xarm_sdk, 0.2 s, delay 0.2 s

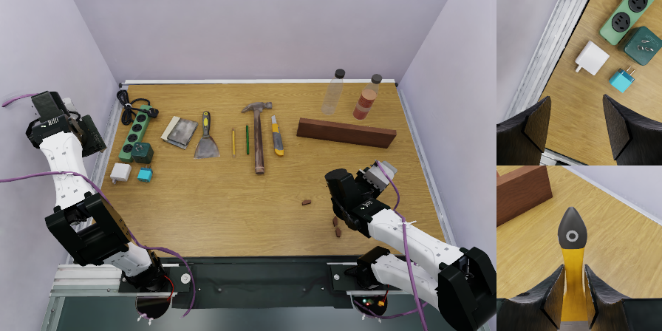R 249 -338 122, 66 -72 -22, -74 -67 0, 20. L 316 491 193, 48 28 -83, 51 -86 0, 57. Camera -163 35 942, 50 0 -87, -1 -100 0
right.set_servo_cartesian([249.1, -338.4, 121.7, 179.4, -77.4, -47.0])
right.set_gripper_position(209)
left.set_servo_cartesian([316.4, 491.0, 192.7, 179.9, -34.0, 30.5])
left.set_gripper_position(583)

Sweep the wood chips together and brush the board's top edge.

right.set_servo_cartesian([223.2, -330.6, 131.4, 156.0, -78.1, -24.7])
right.set_gripper_position(0)
left.set_servo_cartesian([316.5, 491.1, 192.9, 179.9, -34.0, 30.5])
left.set_gripper_position(581)
